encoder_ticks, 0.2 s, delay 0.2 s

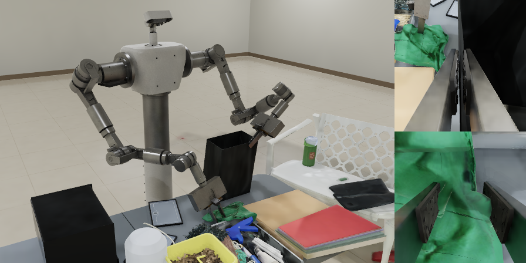R joints 131 -97 -109 -54 10 67 25, 589 -94 41, 42 20 -89, -5 -97 -24, 39. L joints -120 -87 97 -95 -63 115 64, 480 227 285, -16 -73 -67, -98 21 1, 3. Camera 1660 -1196 1020, -70 63 -34, 67 74 0
3534,944,809,1438,2163,2806,2335,39,679,1062,3152,968,1335,3355,2775,3

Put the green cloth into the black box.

3552,922,774,1311,2100,2944,2337,0,679,1062,3152,968,1335,3355,2775,0
